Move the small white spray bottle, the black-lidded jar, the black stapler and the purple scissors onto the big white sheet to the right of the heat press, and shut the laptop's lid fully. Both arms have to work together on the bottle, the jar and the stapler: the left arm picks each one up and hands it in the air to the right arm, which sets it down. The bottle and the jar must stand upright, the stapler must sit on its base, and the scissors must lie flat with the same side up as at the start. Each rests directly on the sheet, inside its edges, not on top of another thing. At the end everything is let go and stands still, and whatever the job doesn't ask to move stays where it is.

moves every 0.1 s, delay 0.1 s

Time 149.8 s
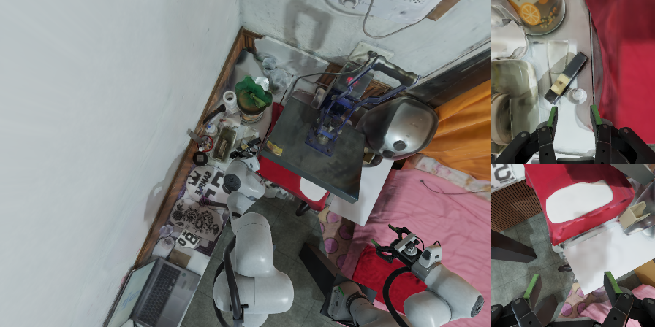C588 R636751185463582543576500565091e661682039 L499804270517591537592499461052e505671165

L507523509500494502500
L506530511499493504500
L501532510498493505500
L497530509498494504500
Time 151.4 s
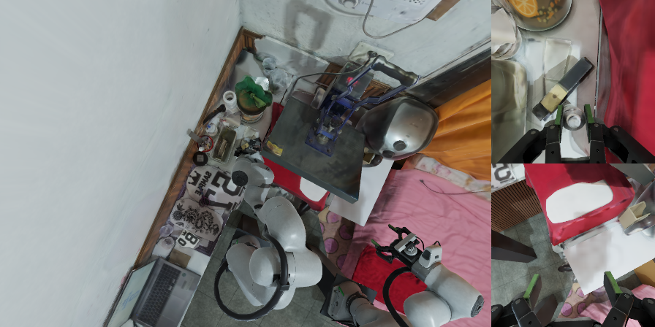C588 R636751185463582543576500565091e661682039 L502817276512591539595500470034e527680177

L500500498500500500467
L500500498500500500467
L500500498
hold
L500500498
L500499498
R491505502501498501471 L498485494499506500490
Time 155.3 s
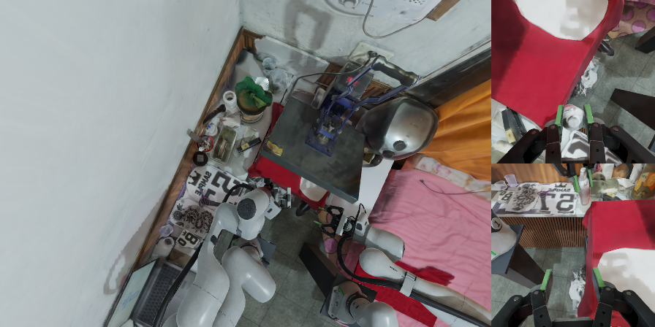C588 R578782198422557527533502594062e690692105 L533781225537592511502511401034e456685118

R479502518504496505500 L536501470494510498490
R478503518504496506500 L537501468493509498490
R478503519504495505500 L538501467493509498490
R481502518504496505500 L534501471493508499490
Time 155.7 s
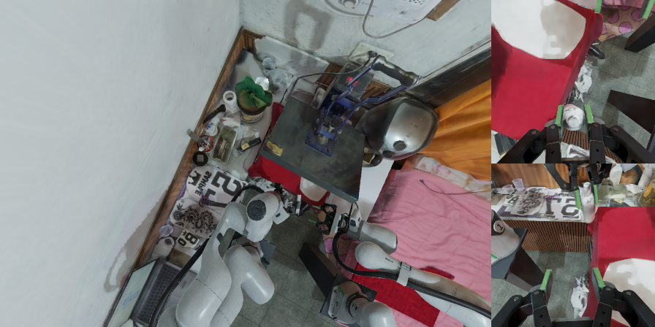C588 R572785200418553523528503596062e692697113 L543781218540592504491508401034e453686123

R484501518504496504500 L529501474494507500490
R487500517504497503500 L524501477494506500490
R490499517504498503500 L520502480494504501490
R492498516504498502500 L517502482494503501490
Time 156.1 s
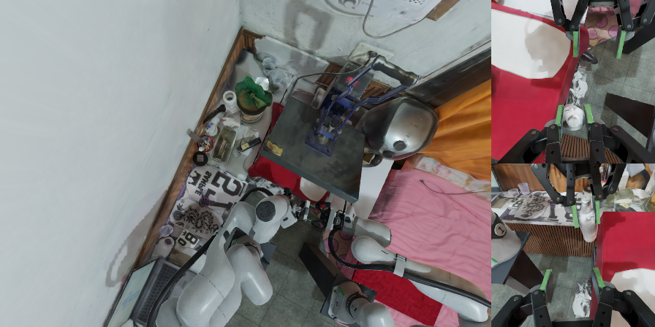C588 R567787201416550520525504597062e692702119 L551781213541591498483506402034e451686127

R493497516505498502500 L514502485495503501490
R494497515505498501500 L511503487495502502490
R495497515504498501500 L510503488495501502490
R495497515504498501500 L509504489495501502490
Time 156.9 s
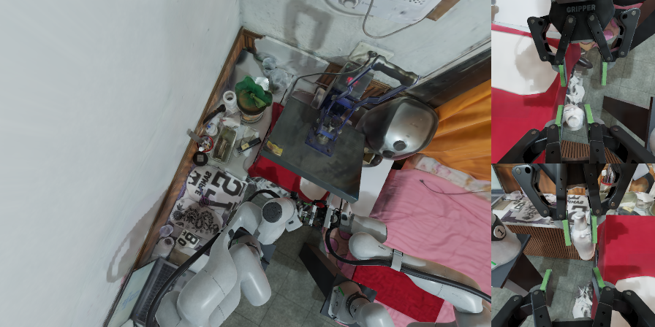C588 R564788202414548518523503597062e692705122 L557781208543590494478504403034e450686131

R499495513504499501500 L502505495496499503490
R499495513504499500500 L501505496496499503490
R500495513504499500500 L501505496496499503490
R500496511503499500500 L501504497496499503490
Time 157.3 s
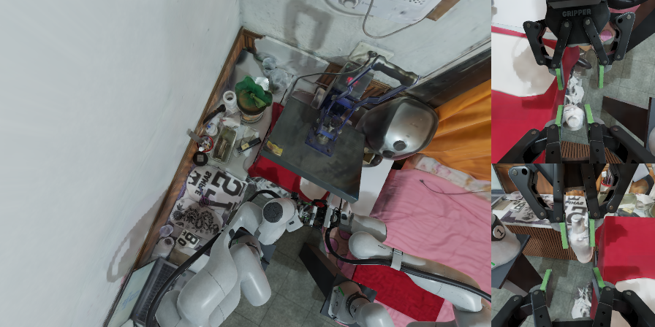C588 R564787204414548519522501597062e692706123 L557781207542590493477503403034e450685131

R499497507 L501503499497499503490
R499499503
L500500503
L499500502
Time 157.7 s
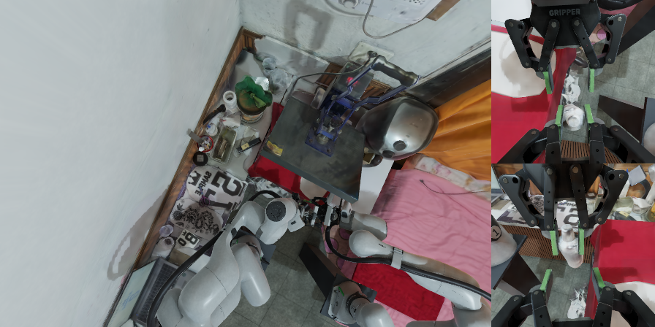C588 R564787206414547519522500598062e692707124 L558782207540591491478500403034e452684133

hold
hold
hold
hold
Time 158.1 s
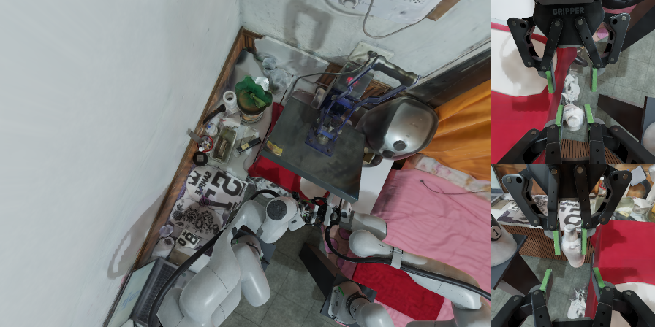C588 R564787206414547519522500598062e692707124 L557782207539592491478500402034e452684134

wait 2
R491504503505501499500
R482509507511501498500
R475512510515501498500
R470514509516500498500
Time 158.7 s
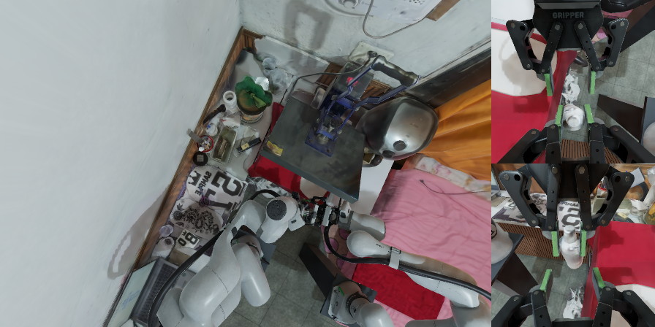C588 R561788207415548523522492597062e691710127 L557782207539592491478500402034e452684134

R474512508512500500500
R481509509507501501500
R490505509504501501500
R496502509503501500500
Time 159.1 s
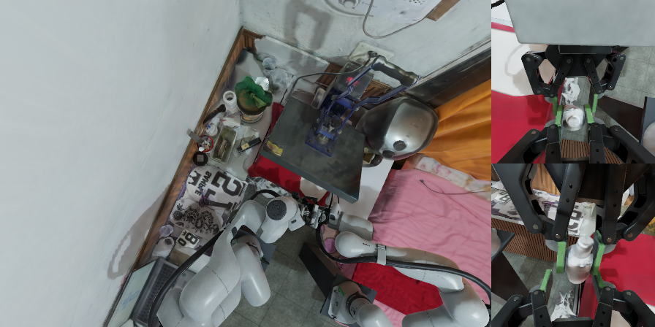C588 R554792208415546526521485597062e688717135 L557782207539592491478500402034e452684134

R499500507503501500500
R501500506503501499500
R501500504503501499500
R501500504503501499500
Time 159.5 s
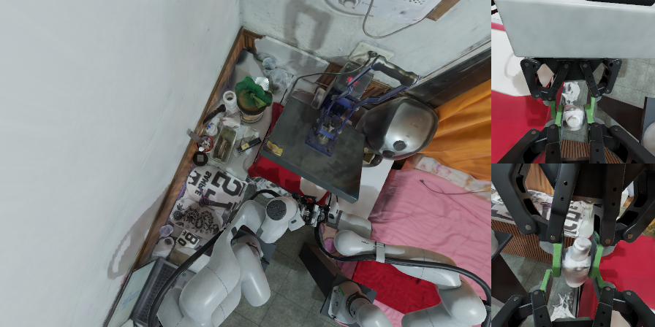C588 R553792209415546526521484596062e688718136 L557782207540591491478500402034e452684133

R500500504502501499460
R500500504502501499460
R500500503502501499460
R500500502501501500460
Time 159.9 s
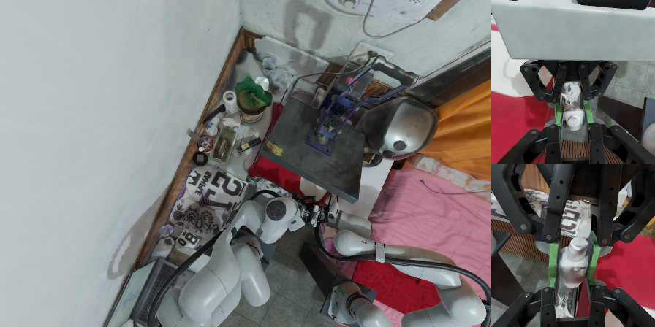C588 R553792210415546527521483596033e688718136 L558782207540591491478500402033e451684133

R500500501501501500468
R500500501501501500468
R500500501501500500468
hold
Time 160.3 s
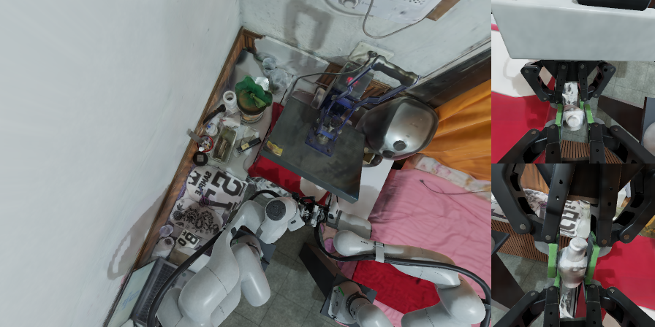C588 R553792210415545528522482596032e688719136 L557782207540591491478500403033e451684133

hold
hold
hold
L500500501500499500522
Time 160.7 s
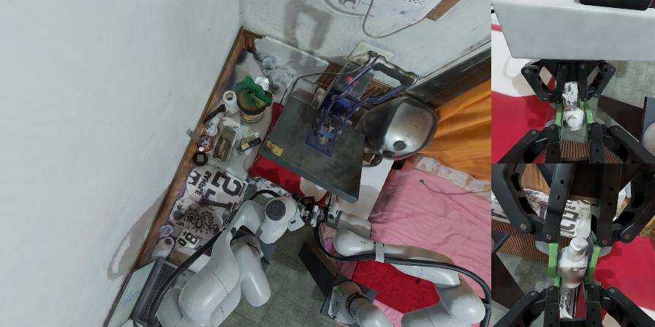C588 R553792210415545528522482596032e688719137 L557782207540591491478500403033e451684133

L500500501500499500522
L500500500500499500522
L500500500500499500513
hold
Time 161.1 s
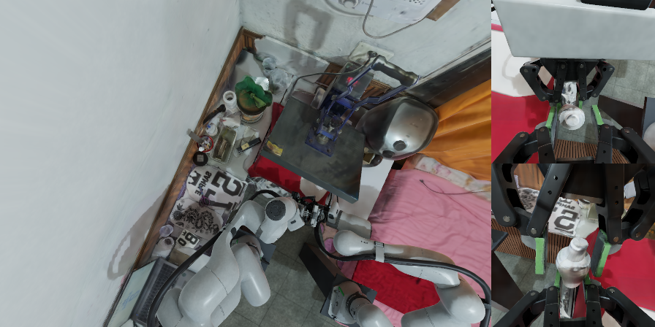C588 R554792210416545528522480596032e688719137 L557782207540591491478500402055e451684133

R499500498
R499500498
R499500498
R499500498
R499500498
R499500498
R500500498
L494490503
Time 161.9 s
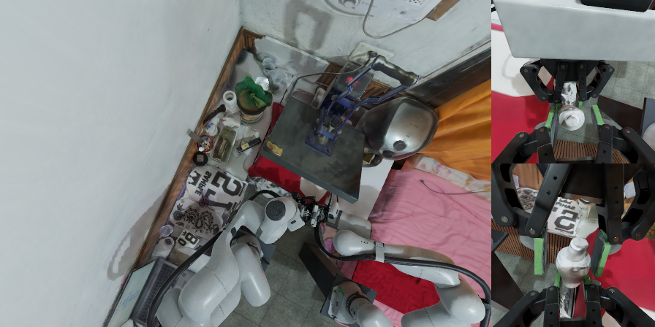C588 R553792210415545528522481596032e688719137 L557782207540591491478500402055e451685132

L488479505
R515500494 L477472509501497501500
R529500489 L468467513501495502500
R535500486 L468470514501495502500
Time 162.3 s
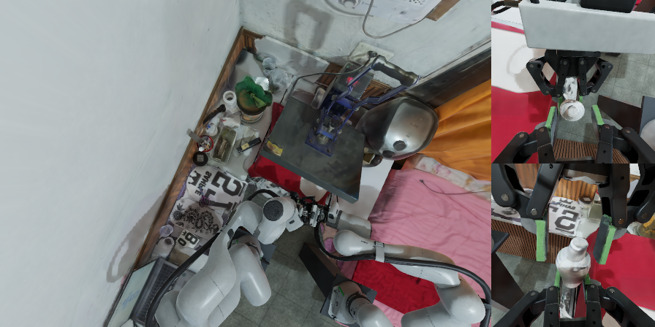C588 R555792210415545528522482596032e690719135 L553777208541591492481500402055e449687128

R545499484500501499490 L467478515501494503480
R549497483 L467485516500493503480
R551496482502500499490 L466490517500492504483
R539497484503500498490 L474493513500495504500
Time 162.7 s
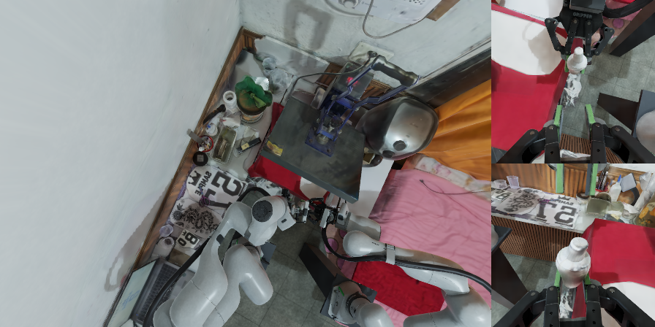C588 R567793208415544529525485596032e697719127 L544771213541591496489501401035e448691120

R540499486503500497490 L473496514499494504500
R541500489503500496490 L471498516499493504500
R546500491503500496490 L466500519499492505500
R538501491503500495490 L472501516499494504500
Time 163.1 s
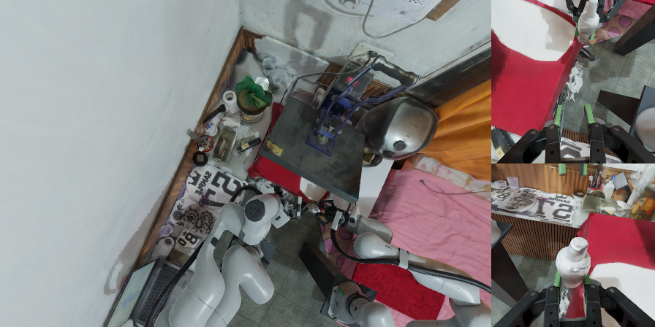C588 R578793206415543531528485595032e704718117 L537770217539592500497502400035e449691116

R541502493502500495490 L470503516498493504500
R543503494502501494490 L469506518498492504500
R548504497502501494490 L465508521498491505500
R539505496502501494490e504484470 L471507518498493505500
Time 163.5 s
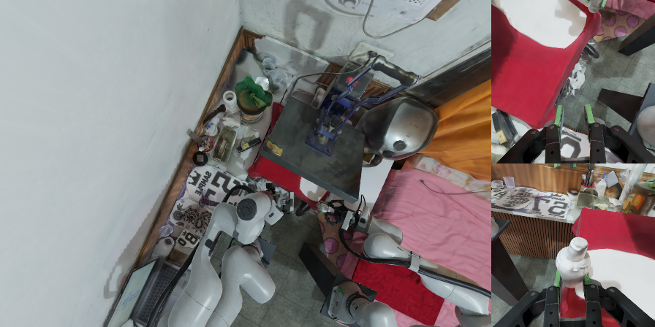C588 R590792207416542534531485594032e708717108 L529771221538593503505502400035e450692113

R540506498501501494490 L471509520498493505500e509488511
R541507500500502494490 L470511523498492506500e511484515
R546509503499503494490 L467513527498491506500
R538510502499502494490 L473512524498493505500
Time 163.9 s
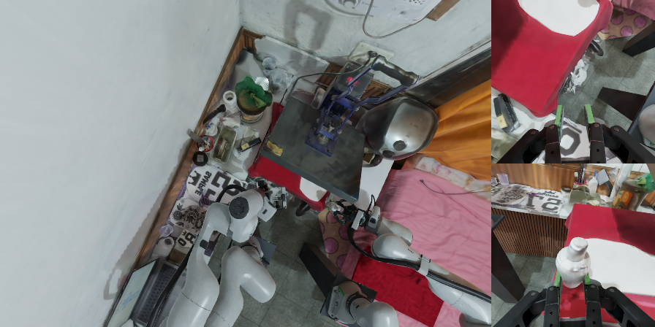C588 R601792209417542538534484593032e710716101 L522773225536593506513501401035e451691112

R540510506499502494490 L471513527498493505500
R542510509499502495490 L470514529498492505500
R547510513499503495490 L466516532498491506500
R538509510499502495490 L472514527498493506500
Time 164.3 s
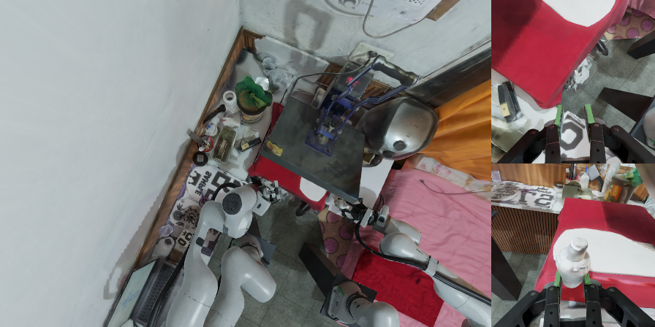C588 R612793213419542541538484591032e711715097 L515775230535593509522501402035e453689114

R539509512499503495490 L472514529498493506500
R540509513499503494490 L472515532498493505500
R545510517498504494490 L470516536498493505500
R537508512498502494490e497493495 L475514530498495505500
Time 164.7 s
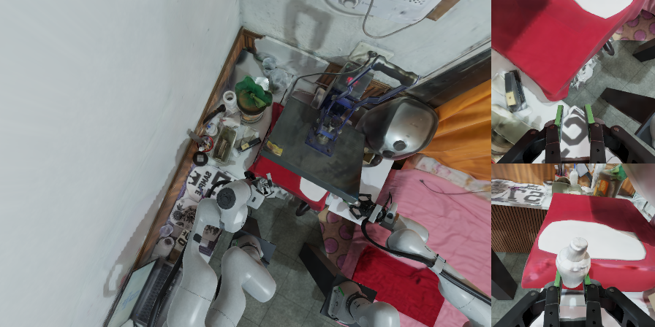C588 R622794218421542545543485589032e711715095 L509778237534593511530501405035e456685119

R538508513498503494490e498494496 L479514532498496504500
R540508515498504495490 L480515535498496504500
R544508519498505496490 L479516540498495503500
R535506514498503497490 L483513534498497503500
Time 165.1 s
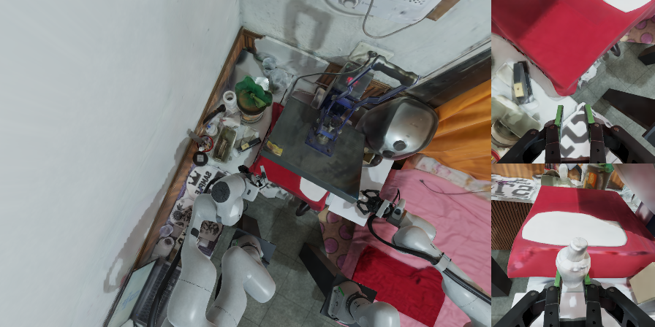C588 R633796223425544548547485587032e711716094 L504781244533594513536501407035e457682125

R536506516498503497490 L485513536498497502500
R537507518498504497490 L487513538499498502500
R541508522498504496490 L486515543500498501500
R532507518499503496490 L487512536
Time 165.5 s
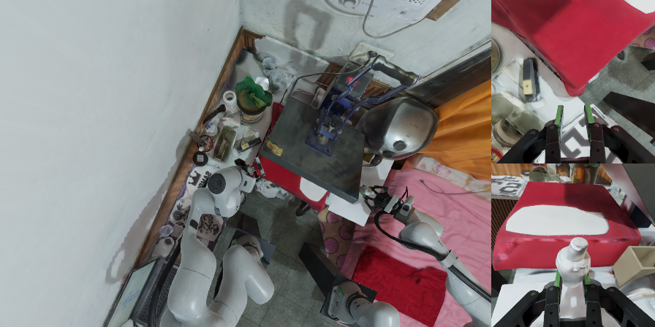C588 R644797228427545552551486585032e712717095 L502784252534593514541499409035e458680134

R532507520499503497490 L488513537500500502500
R533508522499504497490 L489512540501499502500
R538509526498504497490 L489513544
R531507521499503498490 L489510537501500503500
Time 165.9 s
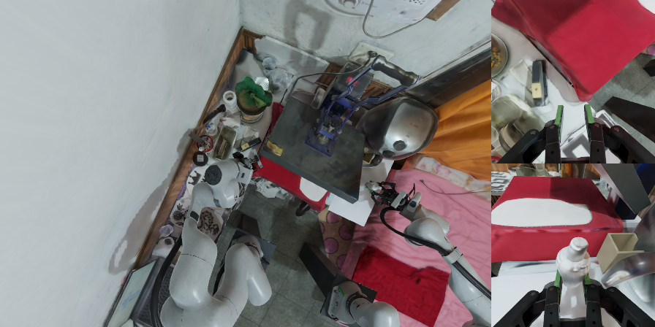C588 R654799234430546555556486582032e712717096 L501788260537592515543498410035e460679144

R532508522499503498490e501510510 L490511538502500503500
R533509524499504498490 L490512540502500503500
R538511528499505499490 L490515543503500503500
R530508523500503499490 L491510537503500503500
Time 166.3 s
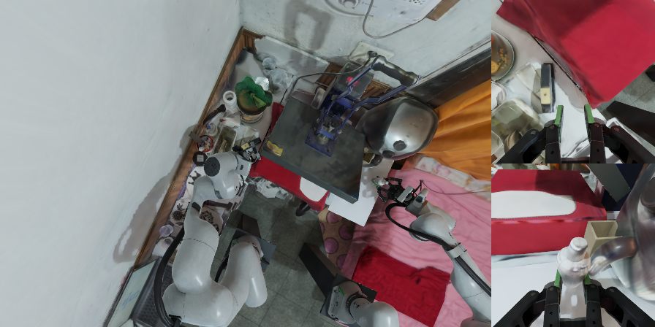C588 R663802240433548557559487579032e712719099 L500794268539591516545496411035e461679154

R529513524500503499490 L493509537503500503500
R529518525501503499490 L494510537504500503500
R532523528500503499490 L494514540504500503500
R524517523 L495507534504500502500
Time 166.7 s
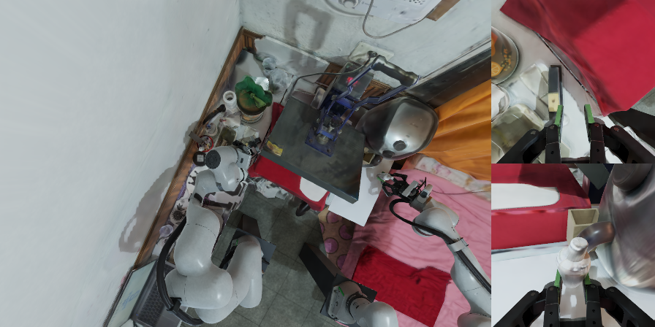C588 R672807245436548560563488577032e712723103 L501801274538591516547496412035e461681164

R517524520 L499509533504501502500
R511528516 L500509532504500501500
R509532514e504532512 L501511532505500500500
R509530513502499498490e503532510 L501510532505500500500
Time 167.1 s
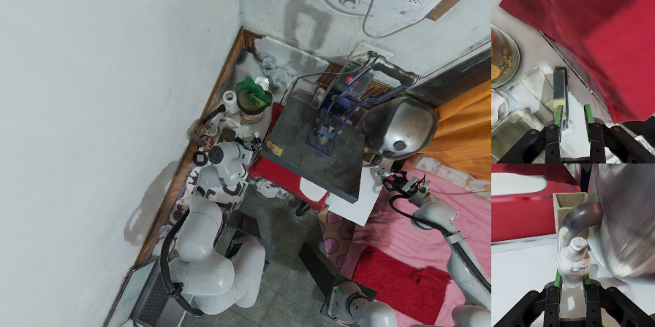C588 R675816249436548560563489577032e713730107 L502807278538591516547496412035e461684171

R508520511503499498490 L499504529505500500500
R508515509503500498490 L497501527504500501500
R508511507503500497490 L495498526505500502500
R508510506502499497490 L494497526505501503500
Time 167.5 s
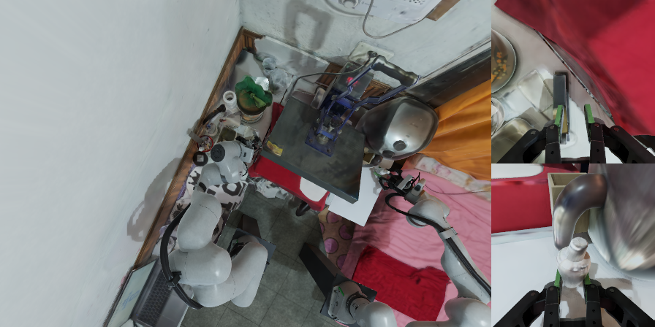C588 R675823250435547560564490576032e713737109 L505812280540590516547495412035e459687176

R508509506502499496490 L494496525505501503500
R508508506502499496490 L494495524505500503500
R507507506503499496490 L494495524505500503500
R507507505503499496490 L494495524505500503500
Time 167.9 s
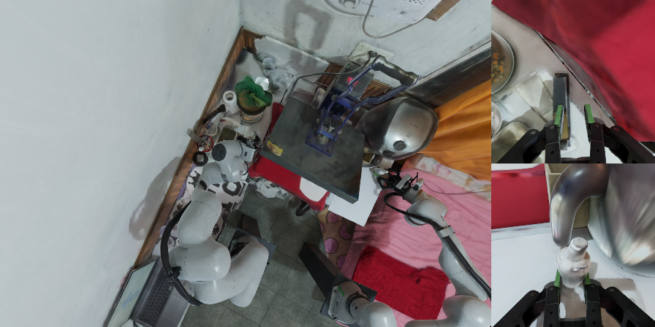C588 R675827251435547560564491576032e713739110 L506814281539590516547495412035e459689178

R507507505503499496490 L494495525505500503500
R508505505503499496490 L493492525505500502500
R508502505503499496490 L492490524505501502500
R508502505503499496490 L490489523505501503500
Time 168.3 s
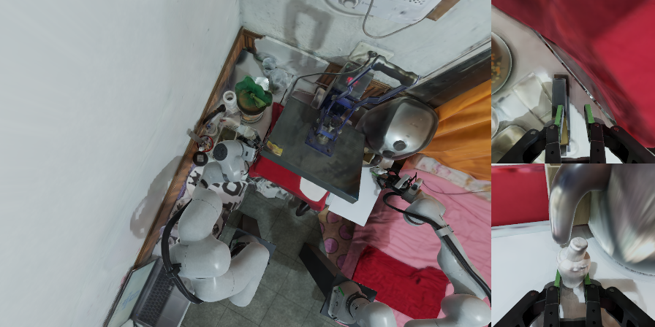C588 R675828251435547560564491576032e713740111 L507816281540590516547495412035e459690180

R507502504503499496490 L490488523505501503500
R507502504502499496490 L490488522505501503500
R507502504502499496490 L490488522505501503500
R506502503 L492489519504500503500
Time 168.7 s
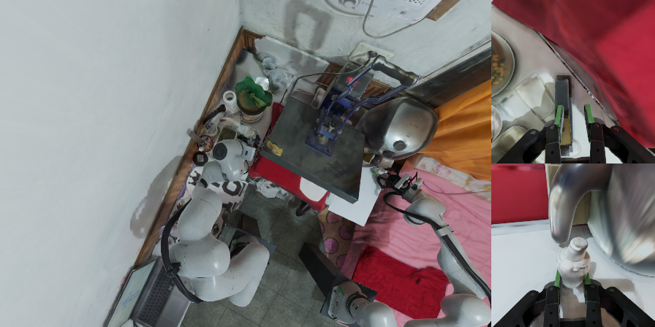C588 R676828251436548560563488577032e713741111 L505815284539590518547497412035e459690180

R504502502 L495493512503500502500
R503501501 L498497505
R503501501
R503501501
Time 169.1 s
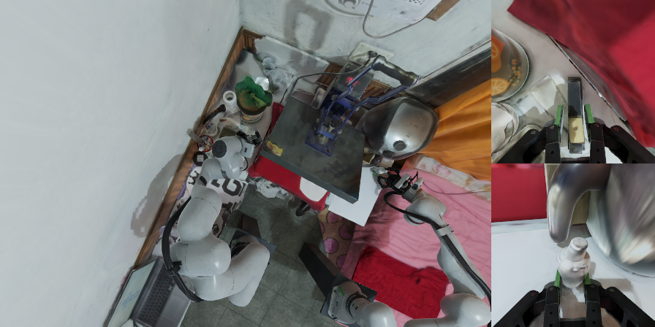C588 R676828252436548560563487577032e713741111 L504813287538590520547500412035e459690181

R503501501 L499500498
R502501500 L499500498
L499500498
L499500498
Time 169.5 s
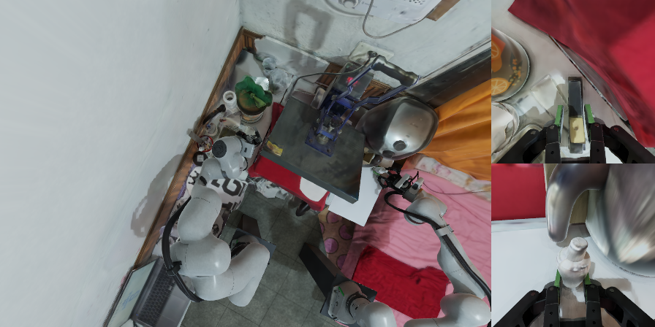C588 R677828252436548560562486577032e713741111 L504813287538590520547500412035e459690181

L499500498
L500500498
L500500498
L500500498
L499500498
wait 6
L502505501
L505511503
R500501499500501500514 L509518505500501500500
L513523507
L515523509
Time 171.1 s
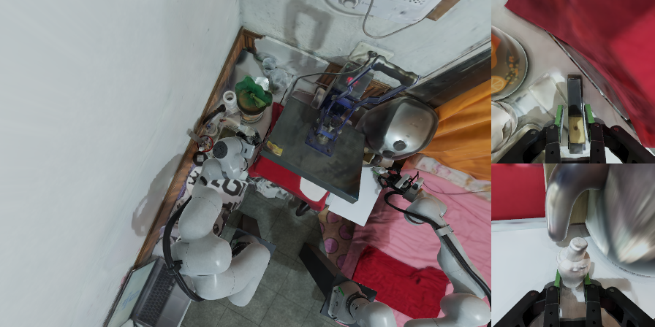C588 R677828252437548560563486577038e713741111 L504816287536591520546502411035e460691182

R499500499500500501496 L516523510
R496495501500499501493 L514520511499500497500
R496492502501499501494 L512517512499500496500
R497491502501499501508 L510514513500500496500
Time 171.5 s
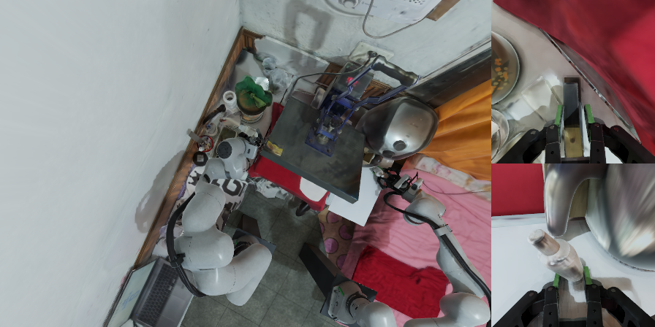C588 R678830251437549561563487576039e713742111 L507821287535592519545501411035e461692186

R497492501 L509511513500500496500
R498494500500499501511 L508509512500500497500
R499496499500499501507 L507507511500499497500
R499498498500499501507 L507506511500499497500
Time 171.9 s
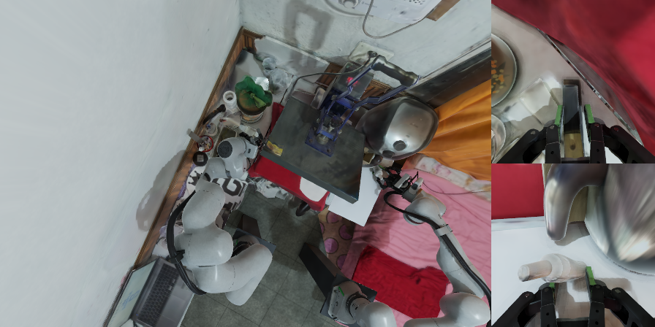C588 R677829252437548561563486576050e713742111 L507823287535591519545501411035e460694187

R500498498 L507506510500499497500
R501499499 L506506510500499497500
R502499499 L506505509500500497500
R502499499 L504504507
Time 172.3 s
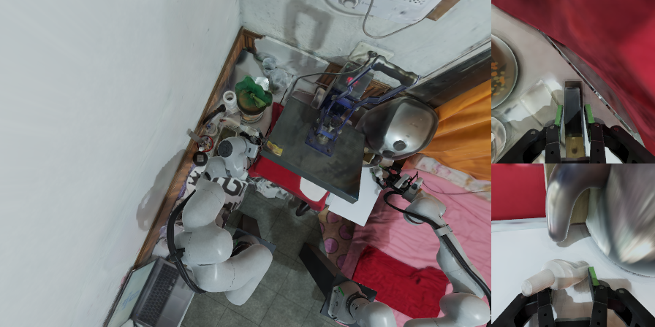C588 R676829252436548560563487577050e713742111 L508824289537591520545501411035e460695188

R502499499 L502502504
hold
hold
R500500501500500499514 L499498498
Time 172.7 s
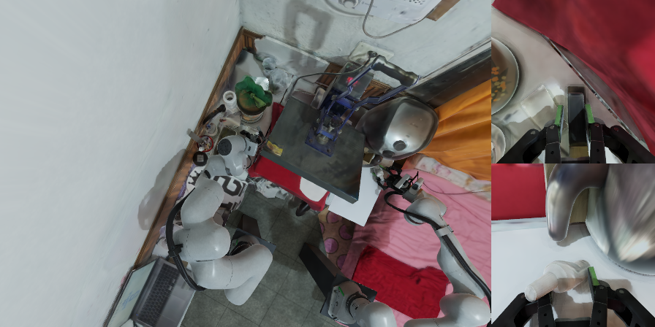C588 R677828252436548560563487577050e714742111 L509825290539590520546500411035e458697190

R499500501500500499514 L499498497
R499500500500500499513 L499498497
L499498497
L499498497
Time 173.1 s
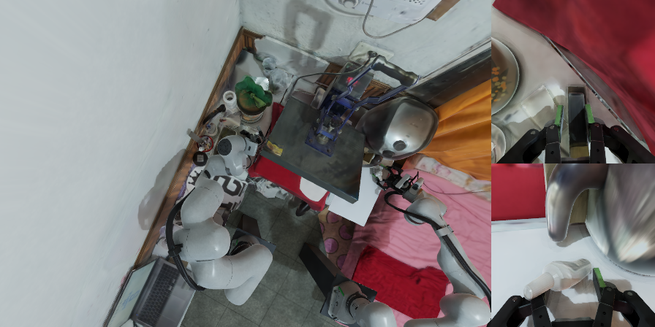C588 R677828252436547560563487577064e714742111 L509825290539590520546500411035e458697190

L499498497
L499498497
L499498497
L499498497
L500498498
L500499498500500500466
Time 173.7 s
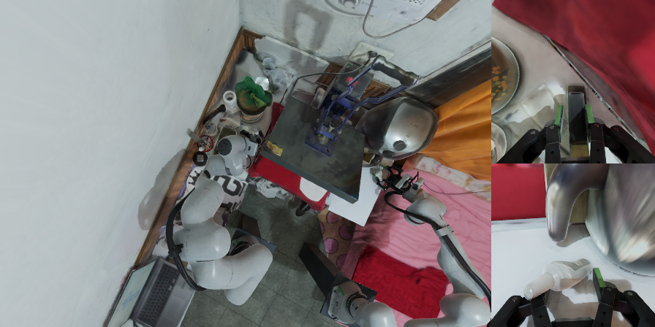C588 R677828252436547560562486577064e714742111 L509824290538590519545500411035e459697189

L501500498500500500466
L501501498500500500468
L501501498500500500476
L500501499500499500476
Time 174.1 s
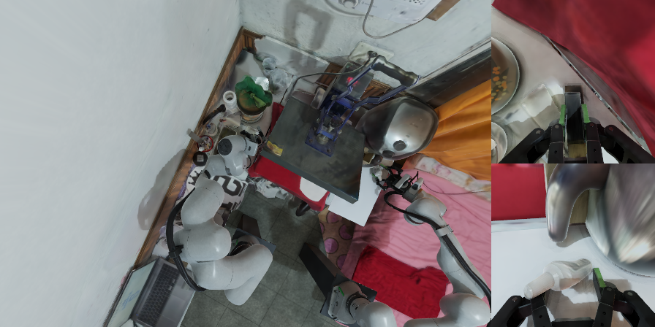C588 R677828252436548561563486577064e713741111 L509824290538591519545500411025e459697189

L500501499500499500476
hold
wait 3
R510489491 L498488497
R519477483 L497474495
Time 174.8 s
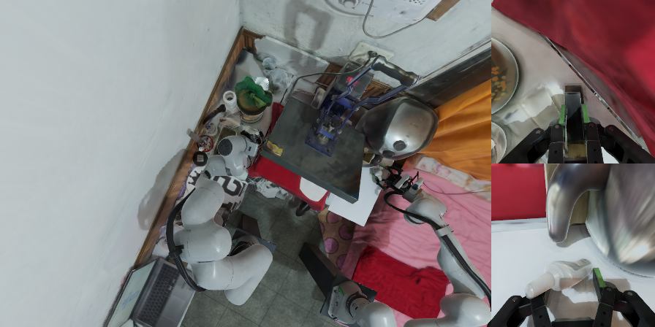C588 R677828252437548561562486577064e714740109 L509824290537591519545501411025e459695188

R524461469499500501500 L493458489
R523447457498499502500 L489445484
R504449452497497504500 L484445479
R486457453496496504500 L482452475
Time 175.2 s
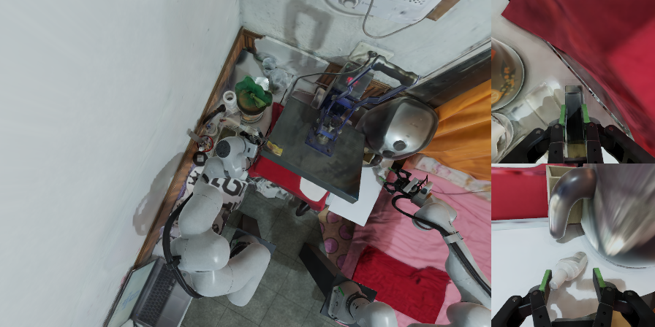C588 R684817244437549560562485577064e715732102 L507812287538590520546500411025e459690180

R471466457496496504500 L483459473499501502490
R471477471497497504500e500482476 L488472479
R470479474497497505500e500485478 L491473479499503501490
R471478475497498505500 L493472478500503500490
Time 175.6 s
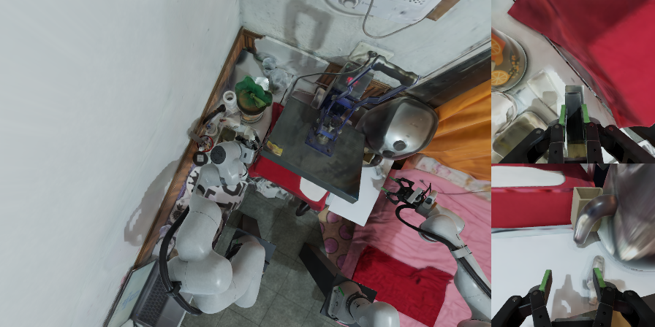C588 R676810233434550555558488580064e715723093 L502803279536591519547500412025e461683168

R469475472497498504500 L493468475500504500490
R477478477498499503500 L493473481501503500490
R477477476498499503500 L494475477501504500490
R475477475498498503500 L497476474501505500490
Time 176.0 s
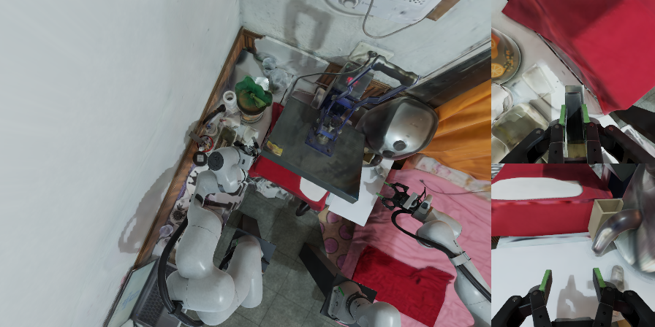C588 R667806226431550552555491583064e714719089 L500796271535592517545500411025e462679158

R471474473497498503500 L499473470501506500490
R477477479498499503500 L499476478501505500490
R475477479498499502500e495487481 L503477478502507499490
R472477480498499502500 L508478476502509499490e485507464
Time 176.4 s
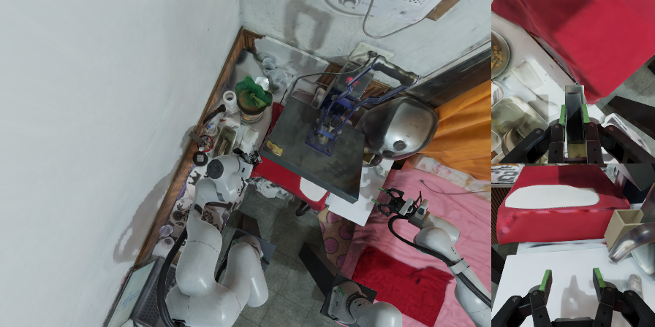C588 R659801219428550548552493585064e713715084 L500793261534593514542499409025e464677149

R467475480498498503500 L513476472503510498490
R475479485498499502500 L512475479503508497490
R473480486498498502500 L518474480504508495490
R471480487498498502500 L522473479504509495490
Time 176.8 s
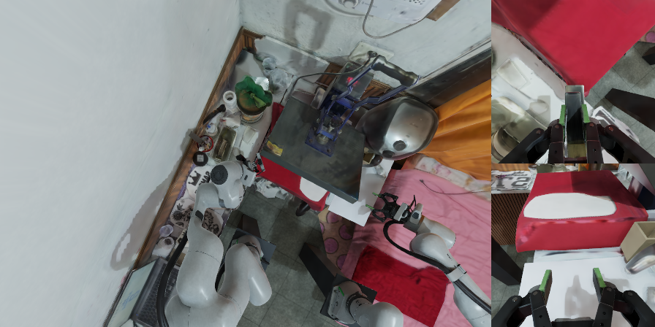C588 R648797213426550544549496587064e711712082 L503792252533594510534498406025e463677142

R465478487498498502500 L528474476504510495490
R473480491 L523475482504508495490
R471480492499499501487 L524476481504507495490
R469480492499498501487 L526476480504508496490
